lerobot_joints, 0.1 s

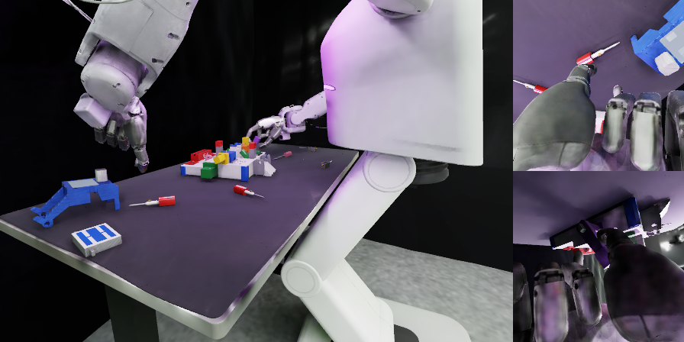R joints 56 -51 9 77 -103 -23 17, 486 -153 70, 16 62 -77, -92 -19 -35, 35, tips -41 -72 200, -37 -115 199, -18 -75 99, 1 -78 90, 19 -87 80. L joints 117 -60 -58 72 -106 -13 26, 481 401 102, 4 6 -100, 89 -46 1, 44, tips -48 70 199, -46 123 200, -17 75 101, 3 76 93, 21 82 84. Camera -30 775 243, 47 -85 -26, -88 -48 0
{"right_j1.pos": 55.6, "right_j2.pos": -51.1, "right_j3.pos": 9.1, "right_j4.pos": 77.1, "right_j5.pos": -103.4, "right_j6.pos": -23.3, "right_j7.pos": 16.9, "right_grip.pos": 38, "right_thumb_x.pos": -40.6, "right_thumb_y.pos": -72.3, "right_thumb_z.pos": 200.2, "right_index_x.pos": -37.4, "right_index_y.pos": -115.2, "right_index_z.pos": 198.8, "right_middle_x.pos": -17.5, "right_middle_y.pos": -74.6, "right_middle_z.pos": 98.9, "right_ring_x.pos": 1.1, "right_ring_y.pos": -78.3, "right_ring_z.pos": 90.5, "right_little_x.pos": 19.4, "right_little_y.pos": -86.6, "right_little_z.pos": 80.0, "left_j1.pos": 117.5, "left_j2.pos": -59.7, "left_j3.pos": -58.4, "left_j4.pos": 72.4, "left_j5.pos": -106.4, "left_j6.pos": -12.6, "left_j7.pos": 26.2, "left_grip.pos": 46, "left_thumb_x.pos": -47.6, "left_thumb_y.pos": 70.1, "left_thumb_z.pos": 198.9, "left_index_x.pos": -45.6, "left_index_y.pos": 123.1, "left_index_z.pos": 199.6, "left_middle_x.pos": -16.6, "left_middle_y.pos": 74.8, "left_middle_z.pos": 100.8, "left_ring_x.pos": 2.7, "left_ring_y.pos": 75.8, "left_ring_z.pos": 92.7, "left_little_x.pos": 20.6, "left_little_y.pos": 82.5, "left_little_z.pos": 84.2}

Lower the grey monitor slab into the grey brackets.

{"right_j1.pos": 55.6, "right_j2.pos": -51.1, "right_j3.pos": 9.1, "right_j4.pos": 77.1, "right_j5.pos": -103.4, "right_j6.pos": -23.3, "right_j7.pos": 16.9, "right_grip.pos": 41, "right_thumb_x.pos": -40.3, "right_thumb_y.pos": -73.0, "right_thumb_z.pos": 200.0, "right_index_x.pos": -37.4, "right_index_y.pos": -115.2, "right_index_z.pos": 198.8, "right_middle_x.pos": -17.5, "right_middle_y.pos": -74.6, "right_middle_z.pos": 98.9, "right_ring_x.pos": 1.1, "right_ring_y.pos": -78.3, "right_ring_z.pos": 90.5, "right_little_x.pos": 19.4, "right_little_y.pos": -86.7, "right_little_z.pos": 80.0, "left_j1.pos": 121.4, "left_j2.pos": -62.2, "left_j3.pos": -63.7, "left_j4.pos": 73.0, "left_j5.pos": -105.9, "left_j6.pos": -14.0, "left_j7.pos": 27.9, "left_grip.pos": 49, "left_thumb_x.pos": -47.3, "left_thumb_y.pos": 70.9, "left_thumb_z.pos": 198.7, "left_index_x.pos": -45.3, "left_index_y.pos": 122.2, "left_index_z.pos": 199.5, "left_middle_x.pos": -16.6, "left_middle_y.pos": 74.8, "left_middle_z.pos": 100.7, "left_ring_x.pos": 2.8, "left_ring_y.pos": 75.7, "left_ring_z.pos": 92.8, "left_little_x.pos": 20.6, "left_little_y.pos": 82.5, "left_little_z.pos": 84.2}
